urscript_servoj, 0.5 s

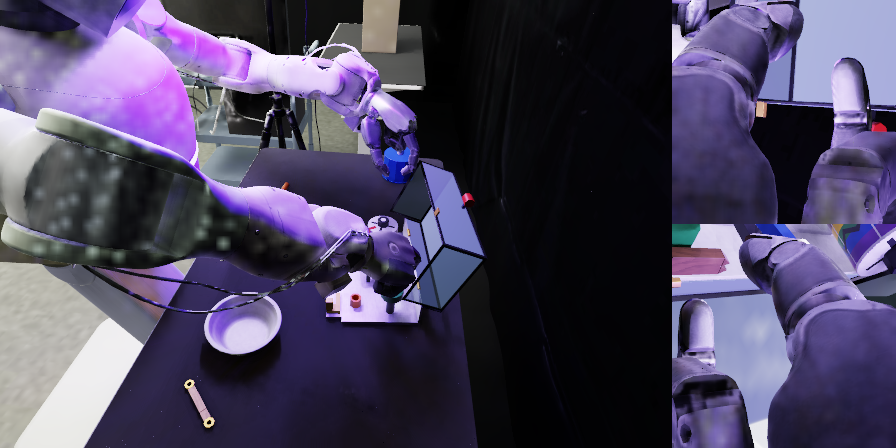R joints 101 -20 -43 78 -48 -23 -18, 548 -13 101, 7 42 -91, -99 15 0, 27, tips -48 -74 194, -46 -113 199, -27 -77 97, -7 -80 92, 12 -87 82. L joints 51 -48 46 92 -101 24 -11, 542 160 213, 10 -48 -87, 99 11 5, 24, tips -46 75 189, -44 111 194, -27 81 97, -7 82 90, 12 88 79. Camera 516 -567 653, -10 77 -63, 99 13 0
servoj([1.7602, -0.3559, -0.7449, 1.3590, -0.8443, -0.3975, -0.3102]) # right
rq_move(182) # right
set_thumb([-0.048, -0.074, 0.194]) # right
set_index([-0.046, -0.113, 0.199]) # right
set_middle([-0.027, -0.077, 0.097]) # right
set_ring([-0.007, -0.080, 0.092]) # right
set_little([0.012, -0.087, 0.082]) # right
servoj([0.8924, -0.8408, 0.8000, 1.6073, -1.7681, 0.4133, -0.1880]) # left
rq_move(191) # left
set_thumb([-0.046, 0.075, 0.189]) # left
set_index([-0.044, 0.111, 0.194]) # left
set_middle([-0.027, 0.081, 0.097]) # left
set_ring([-0.007, 0.082, 0.090]) # left
set_little([0.012, 0.088, 0.079]) # left

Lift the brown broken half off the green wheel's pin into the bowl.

servoj([1.7607, -0.3558, -0.7448, 1.3590, -0.8443, -0.3957, -0.3117]) # right
servoj([0.5423, -1.2067, 0.8379, 1.7806, -1.7519, 0.1141, -0.0508]) # left
rq_move(184) # left
